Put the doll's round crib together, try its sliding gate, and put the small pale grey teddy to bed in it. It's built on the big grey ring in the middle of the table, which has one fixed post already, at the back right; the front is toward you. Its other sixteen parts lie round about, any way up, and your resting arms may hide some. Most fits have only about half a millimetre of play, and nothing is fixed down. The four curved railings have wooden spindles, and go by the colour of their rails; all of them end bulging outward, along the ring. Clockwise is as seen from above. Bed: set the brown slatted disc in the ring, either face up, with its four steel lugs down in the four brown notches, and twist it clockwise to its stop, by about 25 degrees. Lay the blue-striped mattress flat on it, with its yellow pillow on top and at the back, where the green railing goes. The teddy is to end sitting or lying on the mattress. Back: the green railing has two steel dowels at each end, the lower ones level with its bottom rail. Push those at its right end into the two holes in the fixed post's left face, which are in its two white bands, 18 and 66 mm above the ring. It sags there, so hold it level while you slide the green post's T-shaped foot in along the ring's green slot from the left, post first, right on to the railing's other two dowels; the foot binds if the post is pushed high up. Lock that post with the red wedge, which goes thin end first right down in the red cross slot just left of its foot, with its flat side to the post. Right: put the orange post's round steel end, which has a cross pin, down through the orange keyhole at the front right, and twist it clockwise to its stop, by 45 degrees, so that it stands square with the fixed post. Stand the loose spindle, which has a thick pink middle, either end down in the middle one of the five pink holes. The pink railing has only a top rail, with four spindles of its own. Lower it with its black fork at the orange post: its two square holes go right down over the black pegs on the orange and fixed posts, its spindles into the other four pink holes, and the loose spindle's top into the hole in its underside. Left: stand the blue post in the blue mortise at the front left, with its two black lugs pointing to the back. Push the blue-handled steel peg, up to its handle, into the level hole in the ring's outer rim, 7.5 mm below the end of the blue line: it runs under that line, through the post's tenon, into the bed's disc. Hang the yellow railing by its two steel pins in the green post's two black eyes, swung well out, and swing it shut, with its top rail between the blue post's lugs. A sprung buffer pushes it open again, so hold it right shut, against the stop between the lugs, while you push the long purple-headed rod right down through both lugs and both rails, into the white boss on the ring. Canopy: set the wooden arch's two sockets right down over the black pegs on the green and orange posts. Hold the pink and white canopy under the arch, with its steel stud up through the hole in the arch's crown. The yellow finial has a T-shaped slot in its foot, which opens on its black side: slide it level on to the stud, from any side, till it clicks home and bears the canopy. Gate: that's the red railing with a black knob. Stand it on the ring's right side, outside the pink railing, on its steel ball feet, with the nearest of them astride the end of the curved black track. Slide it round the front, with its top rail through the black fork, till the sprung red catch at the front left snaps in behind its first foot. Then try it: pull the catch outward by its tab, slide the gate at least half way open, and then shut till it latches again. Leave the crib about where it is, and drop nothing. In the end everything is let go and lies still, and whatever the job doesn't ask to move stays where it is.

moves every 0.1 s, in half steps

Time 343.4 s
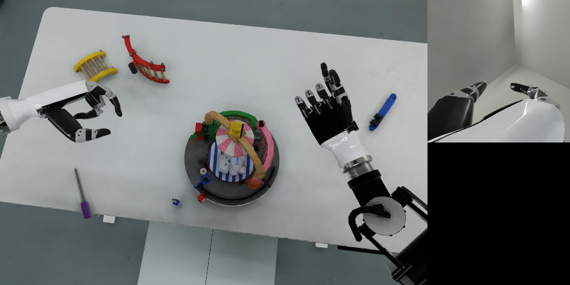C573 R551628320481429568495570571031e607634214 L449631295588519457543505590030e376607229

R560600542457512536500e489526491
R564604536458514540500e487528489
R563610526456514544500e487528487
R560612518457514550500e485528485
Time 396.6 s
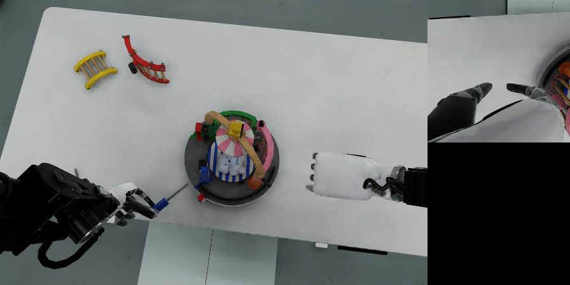C573 R555666271508599493402509515020e594565225 L464683263577562486454570555013e427572263

L511570471e522576536
L506538477e510542519
L501514490
hold
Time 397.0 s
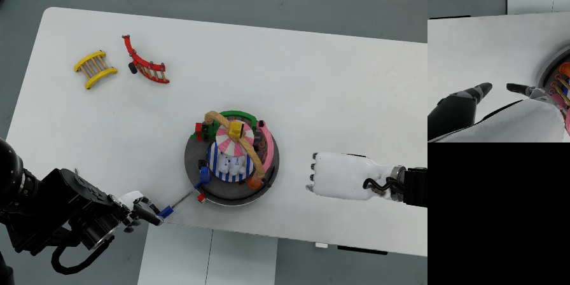C573 R555666271508599493402509515020e594565225 L465690260577562485454570554013e429580267

hold
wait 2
L502500502502498500491
L505500506
L506500503502498500491
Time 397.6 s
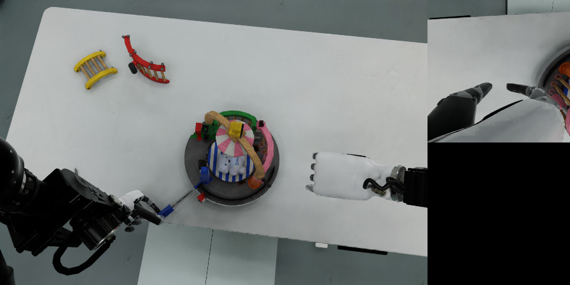C573 R555666271508599493402509515020e594565225 L466690261577562486453570554013e429581267

L506500503e528494499
L504500504e534492499
L509498507
L509498507
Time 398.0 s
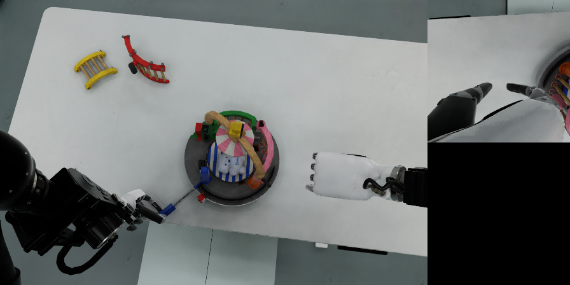C573 R555666271508599493402509515020e594565225 L467690261577562487453570554013e433580267

L507498505
L507498505
L507500507e528492497
L507500507e532492497
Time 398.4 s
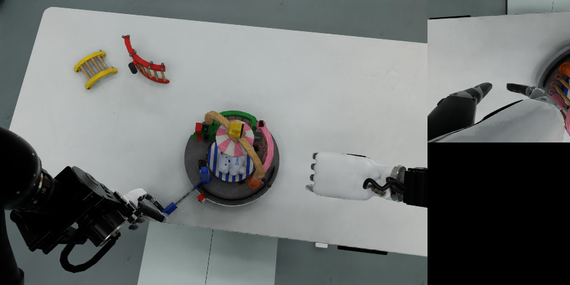C573 R555666271508599493402509515020e594565225 L468690262577562487453570553013e436579267

L511498509
L500500500500500500491
hold
hold
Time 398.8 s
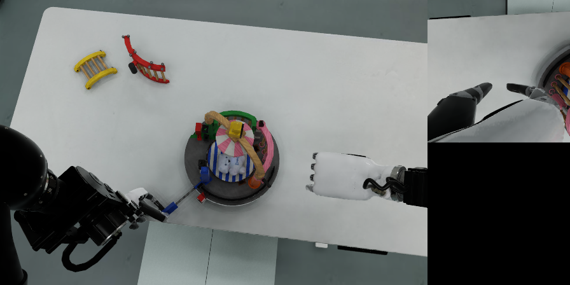C573 R555666271508599493402509515020e594565225 L468690262577563487453570554013e438579267

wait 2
L502502502
L504502504
L507500505
L505500508
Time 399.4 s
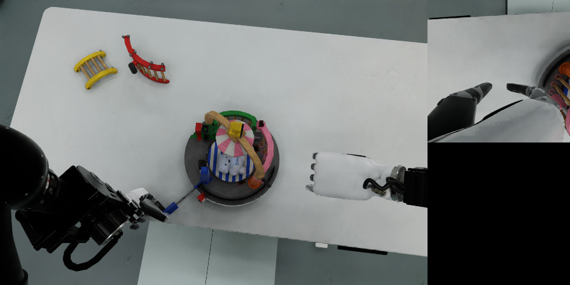C573 R555666271508599493402509515020e594565225 L468691262577562486452570553013e438579267

L500500500
hold
hold
hold
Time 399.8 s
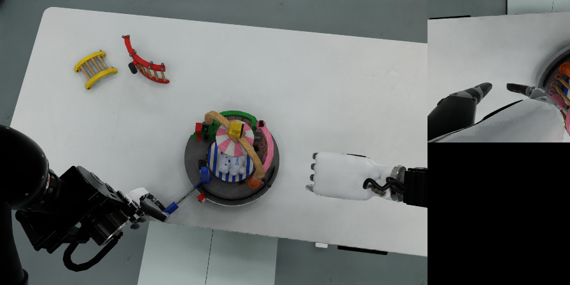C573 R555666271508599493402509515020e594565225 L468690262577562487453570554013e438579267

hold
L500498502
L498498502
L498496504
L500494504
L503496506
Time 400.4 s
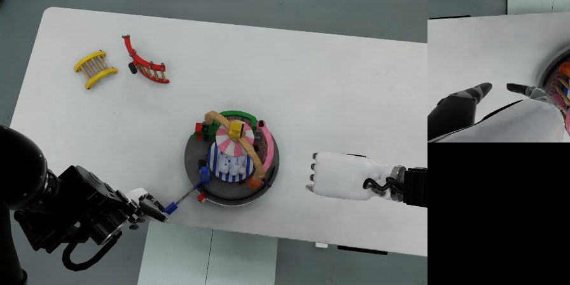C573 R555666271508599493402509515020e594565225 L468690262577562486452570553013e438579267

L505498508
L507498509
L507496511
L509496513
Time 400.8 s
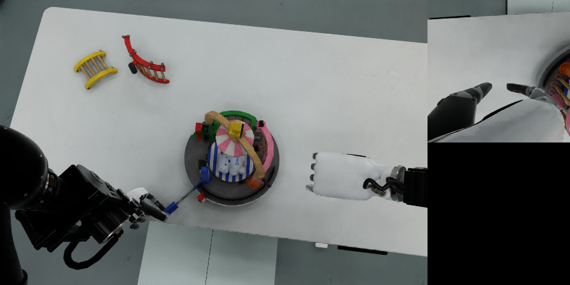C573 R555666271508599493402509515020e594565225 L468690262577563486452570552013e438578267

L512498515
L512498515
L507498509
L507498509
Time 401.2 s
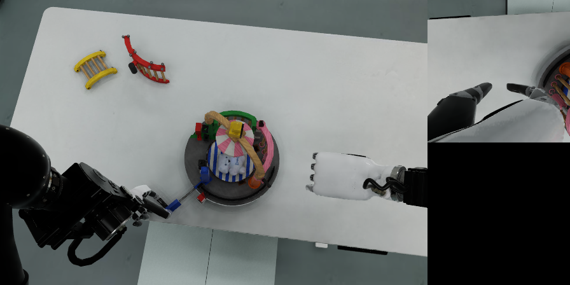C573 R555666271508599493402509515020e594565225 L470690264577562486452570553013e439578267

L509498509
L509498511
L509498511
L507498509
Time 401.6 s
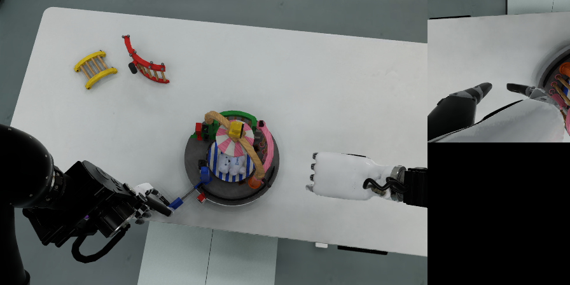C573 R555666271508599493402509515020e594565225 L471690265577562486452570553013e439578267

L507498509
L507498509
L509498511
L509498511
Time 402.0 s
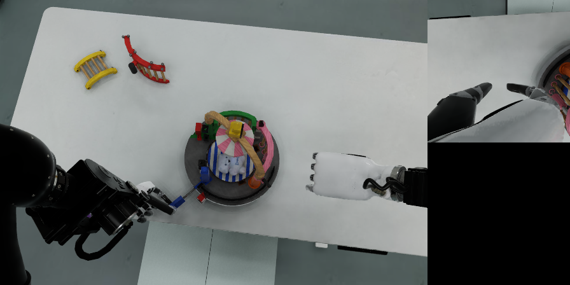C573 R555666271508599493402509515020e594565225 L472690266577562486452570553013e440578267

L507498509
L507498509
L507498509
L509498511
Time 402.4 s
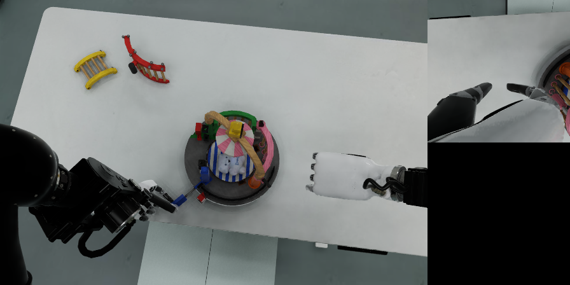C573 R555666271508599493402509515020e594565225 L473690267577562486453570553013e441578266

L509498511
L507498509
L507498509
L509498509
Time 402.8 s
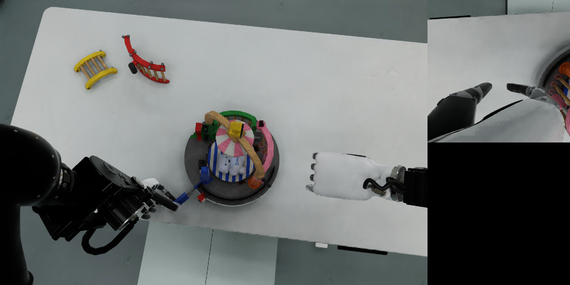C573 R555666271508599493402509515020e594565225 L474690268577562486453570553013e441578266

L509498511
L509500511e494504503
L507500509e490504503
L505500508
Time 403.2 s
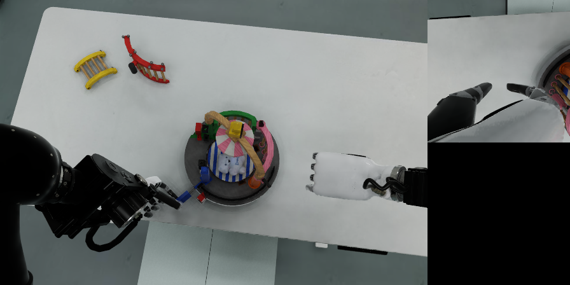C573 R555666271508599493402509515020e594565225 L476690269577563486452570553013e441579267

L500500500
hold
hold
hold
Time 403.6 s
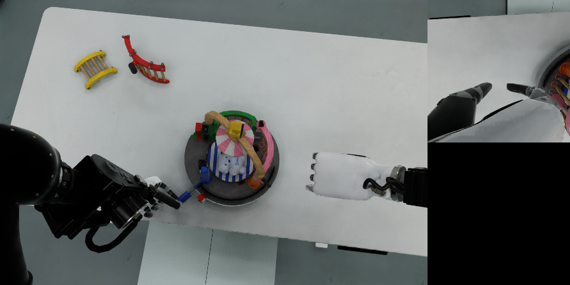C573 R555666271508599493402509515020e594565225 L476690269577562487453570553013e441579267

hold
L502500502
L502498504
L505498506
L507498507
L509498509
L500500500
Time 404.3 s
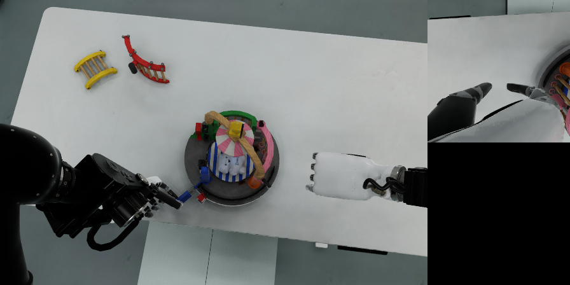C573 R555666271508599493402509515020e594565225 L476690269577563486452570553013e441579267

L500500500500500500491
hold
hold
hold
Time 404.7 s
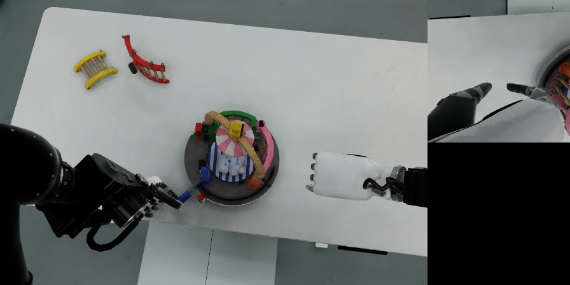C573 R555666271508599493402509515020e594565225 L476690269577563486452570553013e441579267

hold
L500498502
L500498502502502500491
L498496504
L498496504504502498491
L502496504
L505496506
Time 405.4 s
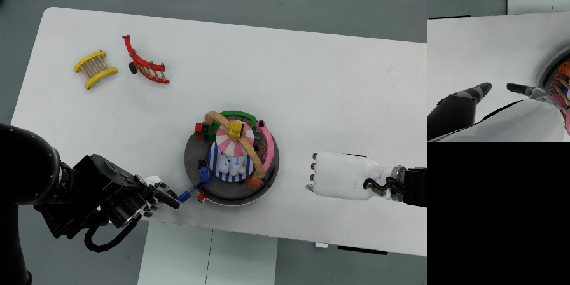C573 R555666271508599493402509515020e594565225 L476690269577562486453570554013e441579267

L505498506
L507498507
L509498509
L511498513
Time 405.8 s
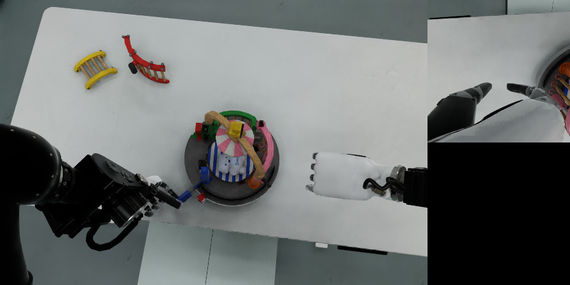C573 R555666271508599493402509515020e594565225 L476690269577563486453570554013e441579267

L509496511
L509496511
L509496511
L511498513
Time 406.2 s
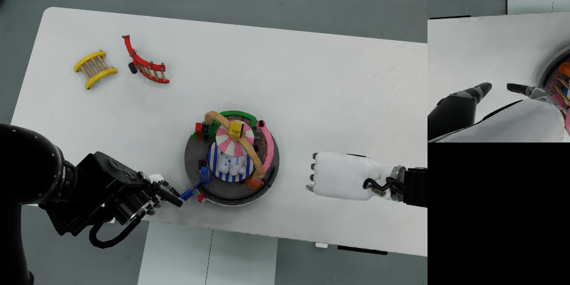C573 R555666271508599493402509515020e594565225 L477690270577563486453570554013e442579267

L511498513
L511496513
L509496511
L509496511
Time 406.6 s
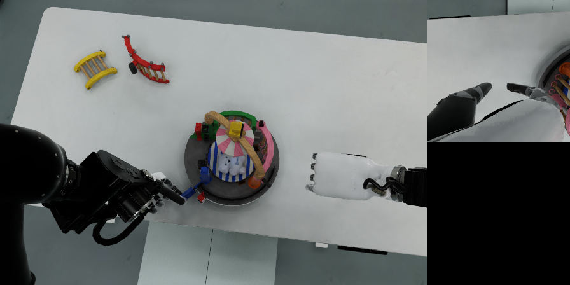C573 R555666271508599493402509515020e594565225 L478690271577563486453570554013e442579267

L511498513e492504503
L509498511e492504503
L503498508
L503498506
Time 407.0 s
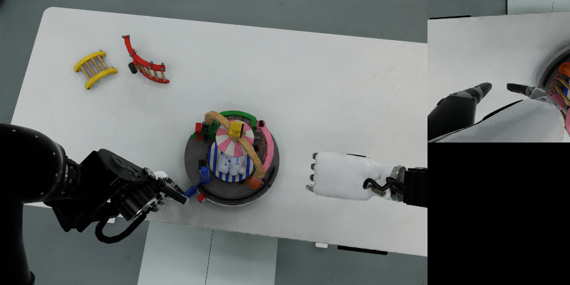C573 R555666271508599493402509515020e594565225 L479690272577563486453570554013e441580267

L503498506
L503498506
L503498506
L503498506
L503498506
L503498506502500500523
L503498506502500500523
L503498506502500500516
L502498500500500500505
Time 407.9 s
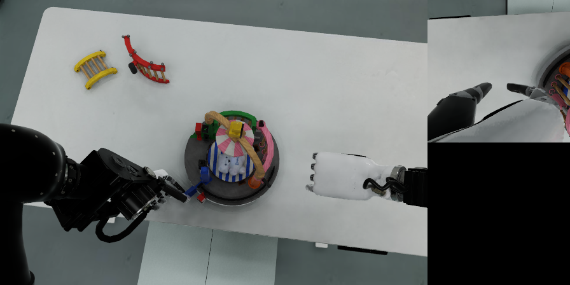C573 R555666271508599493402509515020e594565225 L480689273577563487453569555027e441579267

hold
hold
hold
L486490501
L472480503
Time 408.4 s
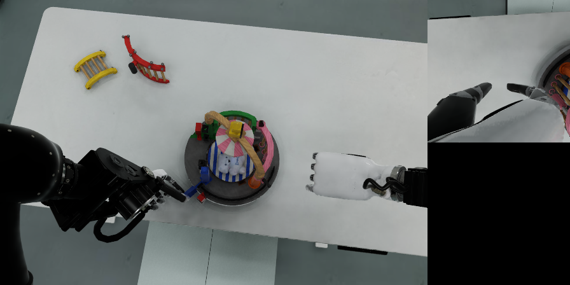C573 R555666271508599493402509515020e594565225 L478688273577563486453569555027e440578266

L469468515503504494500
L474462527505508489500
L484460540508512483500
L493460547512518477500
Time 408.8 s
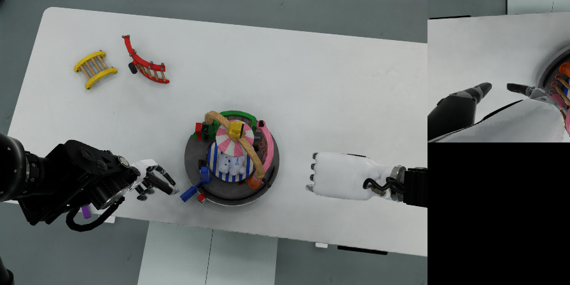C573 R555666271508599493402509515020e594565225 L473682277581556481465571561027e433573264

L495462553514518475500
L495462553512518475500
L495478533507510485500
L495494515
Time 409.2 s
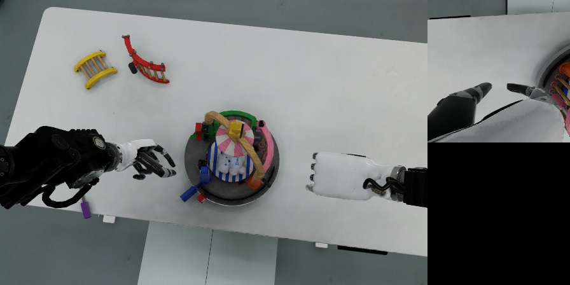C573 R555666271508599493402509515020e594565225 L472676285585547476481570569027e426573263

hold
hold
L504500500500500498500e494504503
L517498504501504492500e482516504
L528496515504508483500e465530507
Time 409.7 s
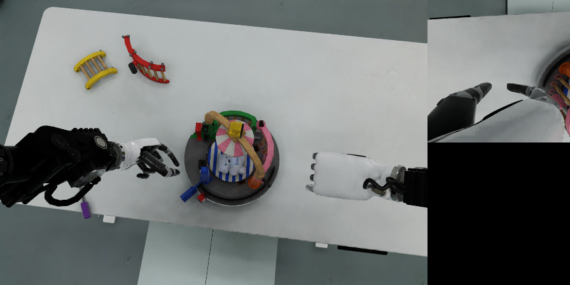C573 R555666271508599493402509515020e594565225 L475675286586543474486570570027e423575264

L531492527508508475500e448544507
L522488542511506473500e434556502
L502484562516504474500e423562493
L468484582522496478500e416566484
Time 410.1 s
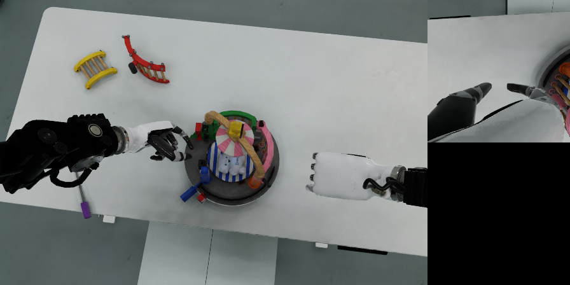C573 R555666271508599493402509515020e594565225 L480670296591529471505561579027e411585263

L429490595527490485500e413566472
L391496599527484493500e414562460
L351506599526478503500e417554450
L322512588525474514500e424544443
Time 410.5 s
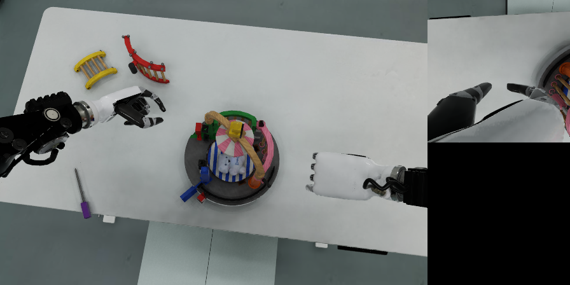C573 R555666271508599493402509515020e594565225 L460667315594531485501542591027e395596256

L306516571522472520500e434532442
L306518549516474523500e446522445
L324516529512478523500e459514452
L361512516508482519500e470508463
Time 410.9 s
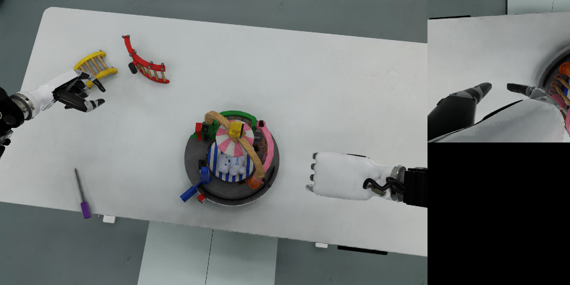C573 R555666271508599493402509515020e594565225 L427668325589545504481528594027e386600247

L414508504503488512500e482504476
L462506498499494506500e493502489
L490506497
L498502498
